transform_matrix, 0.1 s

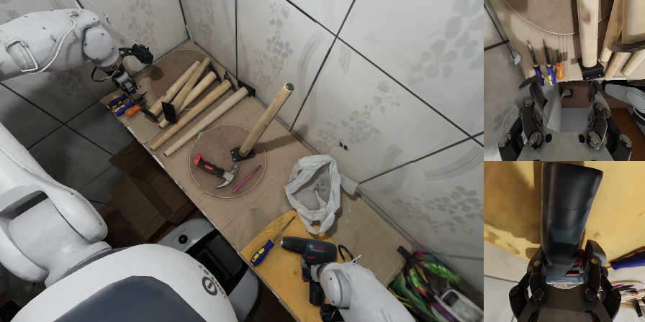R 321 -217 18, -2 2 -100, -75 66 3, 72. L 273 635 131, 0 0 -100, 0 -100 0, 79. Camera 232 30 840, 20 21 -96, 73 -69 0
right matrix: -0.661 -0.750 -0.021 0.321 -0.750 0.661 0.023 -0.217 -0.003 0.031 -1.000 0.018; gripper: 0.072
left matrix: 1.000 0.003 0.000 0.273 0.003 -1.000 0.003 0.635 0.000 -0.003 -1.000 0.131; gripper: 0.079

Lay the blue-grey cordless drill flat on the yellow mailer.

right matrix: -0.656 -0.755 -0.021 0.321 -0.755 0.656 0.022 -0.217 -0.003 0.031 -1.000 0.018; gripper: 0.091
left matrix: 1.000 0.003 0.001 0.273 0.003 -1.000 0.003 0.635 0.001 -0.003 -1.000 0.131
